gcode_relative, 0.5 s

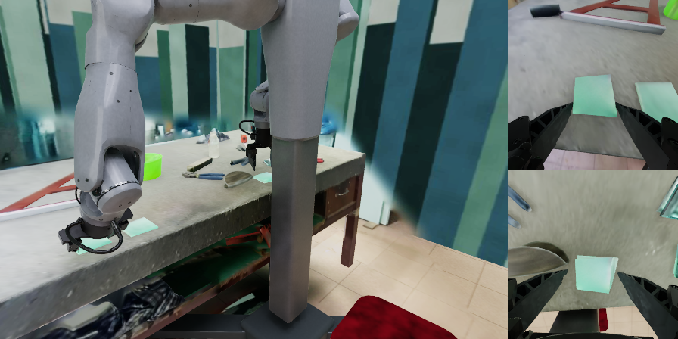R 185 -62 48, 0 1 -100, -15 -99 0, 81. L 122 571 14, 64 5 -77, 8 -100 0, 70. Camera -546 720 384, 67 -67 -31, -71 -71 0

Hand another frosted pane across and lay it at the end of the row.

T1 G91 G1 X1.3 Y0.7 Z-24.1 A0.0 B0.0 C0.0 S82.6
T2 G91 G1 X-1.3 Y-0.3 Z3.3 A0.0 B0.1 C0.2 S82.6
